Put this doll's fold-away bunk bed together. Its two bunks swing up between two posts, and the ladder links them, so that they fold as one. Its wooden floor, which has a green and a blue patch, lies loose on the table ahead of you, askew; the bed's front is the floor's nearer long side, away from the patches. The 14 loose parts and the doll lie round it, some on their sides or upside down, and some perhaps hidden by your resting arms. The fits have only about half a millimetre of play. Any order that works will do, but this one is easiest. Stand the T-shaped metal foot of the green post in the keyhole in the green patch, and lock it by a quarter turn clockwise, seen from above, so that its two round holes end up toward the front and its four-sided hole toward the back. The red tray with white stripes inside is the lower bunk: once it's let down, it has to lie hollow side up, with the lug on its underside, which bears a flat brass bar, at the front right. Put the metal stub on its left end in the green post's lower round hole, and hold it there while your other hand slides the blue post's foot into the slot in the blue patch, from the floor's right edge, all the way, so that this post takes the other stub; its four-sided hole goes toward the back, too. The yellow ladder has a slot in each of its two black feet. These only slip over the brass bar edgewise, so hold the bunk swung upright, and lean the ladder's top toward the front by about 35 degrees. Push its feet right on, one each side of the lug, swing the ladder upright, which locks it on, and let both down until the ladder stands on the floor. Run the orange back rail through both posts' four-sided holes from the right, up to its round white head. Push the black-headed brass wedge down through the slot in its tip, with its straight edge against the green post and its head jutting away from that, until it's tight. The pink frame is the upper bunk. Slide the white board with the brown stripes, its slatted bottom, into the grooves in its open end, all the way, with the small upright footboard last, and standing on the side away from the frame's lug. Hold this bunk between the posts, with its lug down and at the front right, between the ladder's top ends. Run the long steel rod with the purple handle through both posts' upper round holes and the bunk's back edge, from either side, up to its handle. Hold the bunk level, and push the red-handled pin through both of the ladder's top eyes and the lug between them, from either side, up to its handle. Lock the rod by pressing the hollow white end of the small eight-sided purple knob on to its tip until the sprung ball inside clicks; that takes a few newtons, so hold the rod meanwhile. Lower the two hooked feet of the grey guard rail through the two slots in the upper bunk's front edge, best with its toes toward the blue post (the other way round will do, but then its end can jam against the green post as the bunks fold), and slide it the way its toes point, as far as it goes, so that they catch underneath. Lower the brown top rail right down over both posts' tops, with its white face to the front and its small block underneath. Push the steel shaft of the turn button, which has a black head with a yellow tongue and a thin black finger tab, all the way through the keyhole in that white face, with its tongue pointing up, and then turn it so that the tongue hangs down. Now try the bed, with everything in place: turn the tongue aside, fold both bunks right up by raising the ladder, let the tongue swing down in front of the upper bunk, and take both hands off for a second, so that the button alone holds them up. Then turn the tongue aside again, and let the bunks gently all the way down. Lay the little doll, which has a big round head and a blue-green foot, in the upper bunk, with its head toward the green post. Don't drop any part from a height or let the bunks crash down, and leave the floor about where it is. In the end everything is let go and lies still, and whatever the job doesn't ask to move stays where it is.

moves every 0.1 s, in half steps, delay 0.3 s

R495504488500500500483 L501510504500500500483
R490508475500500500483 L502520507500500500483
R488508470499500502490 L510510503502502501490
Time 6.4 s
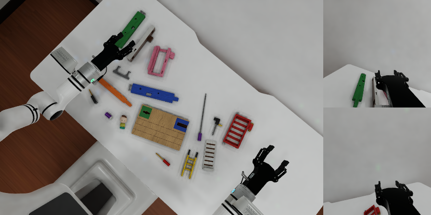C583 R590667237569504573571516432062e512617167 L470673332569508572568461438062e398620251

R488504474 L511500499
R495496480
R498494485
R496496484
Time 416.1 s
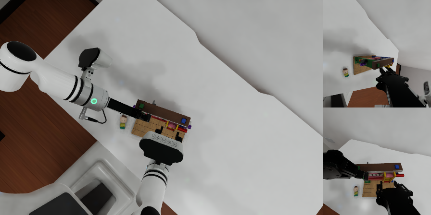C583 R507675253518583553595500467048e527605170 L489655262567571476567429477000e396559295

R500512506
R500510506500500500496
R500510506
R501508504
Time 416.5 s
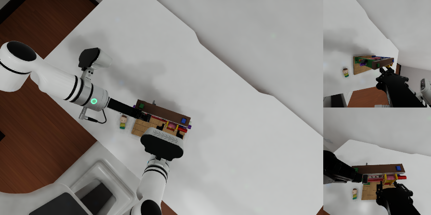C583 R507677255519582553594500467048e526606171 L489655262567571476567429477000e396559295

R499506504
R499504502501498498494
R499502502501498498494
hold
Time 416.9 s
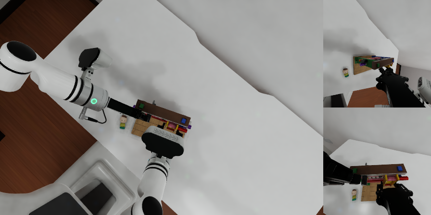C583 R507679256519582553594500466045e526606172 L489655262567571476567429477000e396559295

hold
hold
hold
R498500499500500500461
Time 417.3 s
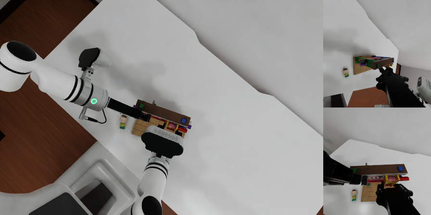C583 R507679257519582554594500467040e525607172 L489655262567571476567429477000e396559295

R498500499500500500461
R500500500500500500465e504494507
R500500500500500500465e504494507
R500500500498500499465
hold
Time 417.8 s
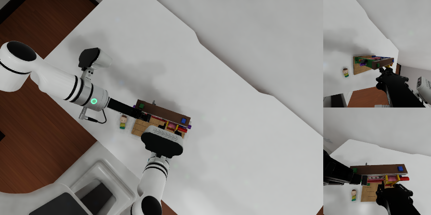C583 R507679257519582554594499467036e525606172 L489655262567571476567429477000e396559295

hold
hold
hold
R501500502 L502504499
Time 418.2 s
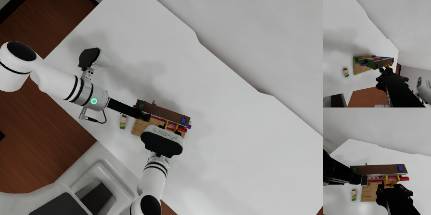C583 R507679257519582553594499467036e526606173 L489655262567571476567429477000e396559295

L507508496
R501500502 L510510494
L510512494
L510512494
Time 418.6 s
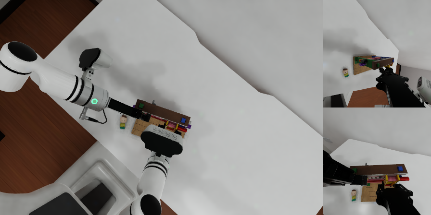C583 R507679257519582553594499467036e526606173 L490655262567571476567429477000e397560295

L508512494
L508512494
L508512494
L503506497
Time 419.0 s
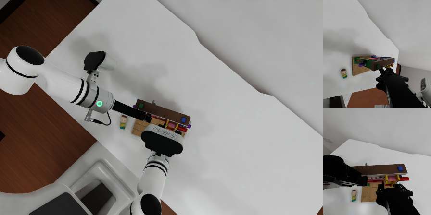C583 R507679257519582553594499467036e526606173 L492657261567571476567429478000e398563295

L498504499
L493502502
L491500502
L489500503
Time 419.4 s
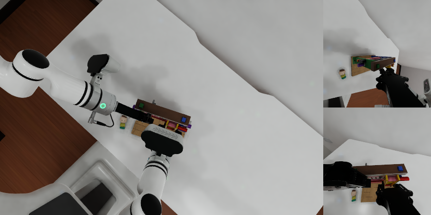C583 R507679257520582553594499467036e526606173 L493659260567571476567429478000e399565295

L486500505
L484502504
L482504504
L484508504
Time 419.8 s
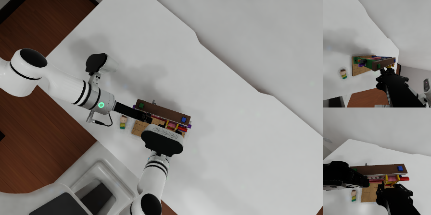C583 R507679257519582553594499467036e526606173 L492659260567570476567429478000e398565295

L484510504
L488510505
Re507492504 L491510504
Re507492504 L493510502
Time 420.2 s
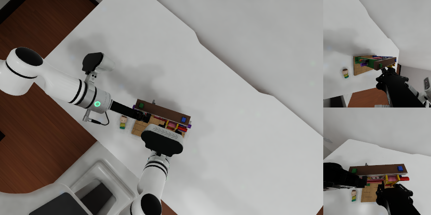C583 R507679257519582553594499467036e526605173 L490659261567570476567429477000e396565295

L494508498
L494506498
L496506499
L496504499
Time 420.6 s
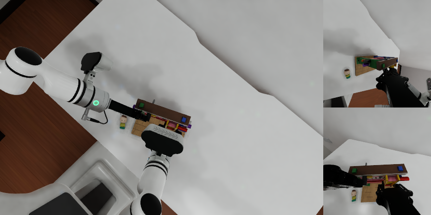C583 R507679257519583553594499467036e526605174 L488661262567571477567429477000e395565295

L497502497
L497502497
L497502497
hold
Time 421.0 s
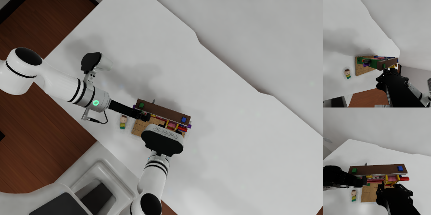C583 R507679257519583553594499467036e526605174 L488662262567571477567429478000e395566295

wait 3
R499502496
R498502491
R494506484
R491510479
R491514473
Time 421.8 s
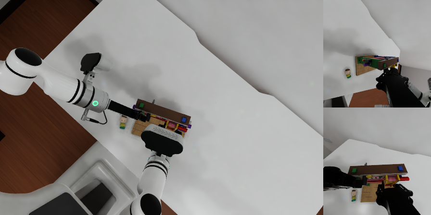C583 R507679257520582553594499467036e526605174 L488662262567571476567429477000e395566295

R490520468
R489524470
R490524475
R492526477
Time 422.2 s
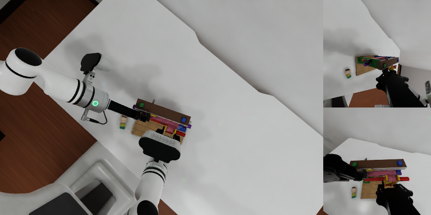C583 R506681253520582553594499467036e526607171 L488662262567571476567429477000e395566295

R492528477
R493532481
R494534484
R495534488 L493500502
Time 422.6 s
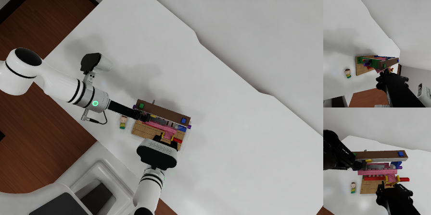C583 R504686248520582553594499467036e524609167 L488662262567571476567429477000e395566295

R494534490 L488500505
R496532493e499500504 L485500510
R497532495e500498508 L485500510
R499526498 L492498506
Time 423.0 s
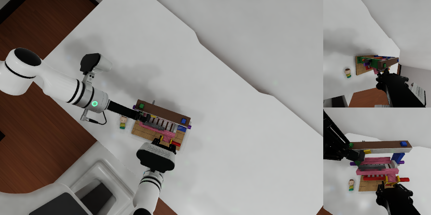C583 R504693246520582553594499467036e523611164 L487662261567570476567429477000e394566295

R499520498 L499494504
R497516497 L506490502
R497512497 L510486503
R497506497 L512482503
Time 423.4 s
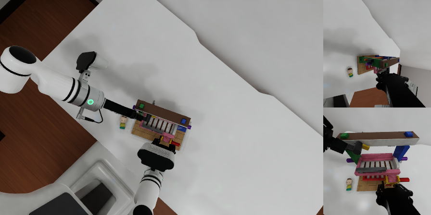C583 R504698246520582554594499467036e522611165 L485662262567571476567429477000e393565295

R497504495 L512482503
R497504495 L508488502
R497502495 L507490504
R497502495 L509486505
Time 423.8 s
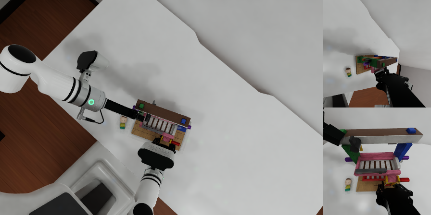C583 R504699246520582554594499467036e521612165 L486659262567570476567429478000e394563295

R497502495 L507488504
R497502497 L506490502
R497502497 L507490504
R497502497e508494508 L507490504
